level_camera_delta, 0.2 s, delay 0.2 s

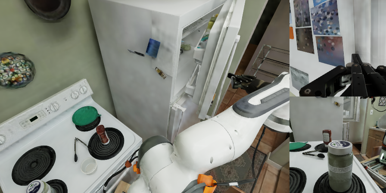R 386 443 586, -38 19 91, -92 -3 -38, 0. Camera 965, -2 70 72, 100 2 0

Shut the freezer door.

R441519523505490499501
